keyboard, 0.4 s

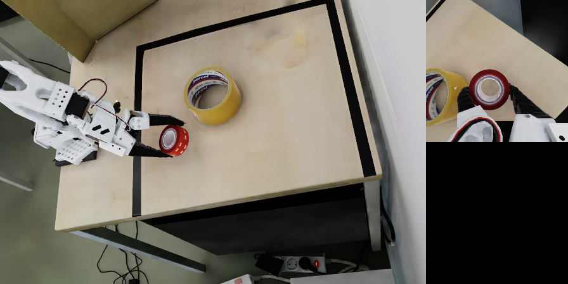R -295 580 289, 61 76 -22, -62 29 -73, 51. Camera 631, -32 85 41, 94 35 0

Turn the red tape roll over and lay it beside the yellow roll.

> a4 r2 w8 i10 e11 l6 x20
